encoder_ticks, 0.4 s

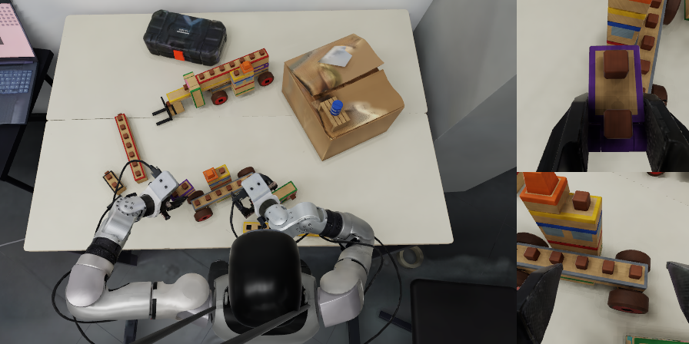R joints -54 -31 45 -33 93 47 -66, 285 39 126, 69 50 -53, 59 -81 1, 78. L joints -83 110 -94 -18 -72 12 -36, 268 210 121, 43 -56 -71, -78 -62 1, 31. Camera 14 3 1034, 32 0 -95, -2 -100 -1
1434,1692,2554,1667,3111,2586,1294,78,1104,3301,982,1848,1226,2187,1638,31

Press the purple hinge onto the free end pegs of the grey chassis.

1434,1692,2554,1667,3111,2586,1294,79,1119,3247,974,1834,1280,2135,1634,0
